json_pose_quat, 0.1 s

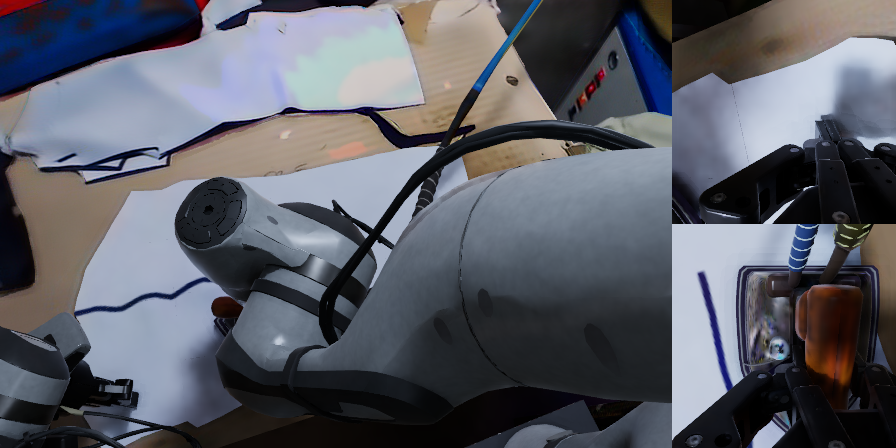R 328 15 107, -6 -13 -99, -93 37 0, 32. L 307 290 15, -16 -32 -93, 30 88 -36, 0. Camera 135 23 857, 37 -13 -92, -34 -94 0
{"right": {"position": [0.328, 0.015, 0.107], "rotation": [0.062, 0.561, -0.824, 0.039], "gripper": 0.032}, "left": {"position": [0.307, 0.290, 0.015], "rotation": [0.054, -0.165, -0.969, 0.174], "gripper": 0.000}}

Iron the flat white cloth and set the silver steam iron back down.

{"right": {"position": [0.329, 0.023, 0.103], "rotation": [0.057, 0.550, -0.832, 0.038], "gripper": 0.000}, "left": {"position": [0.305, 0.291, 0.011], "rotation": [0.058, -0.165, -0.970, 0.168]}}
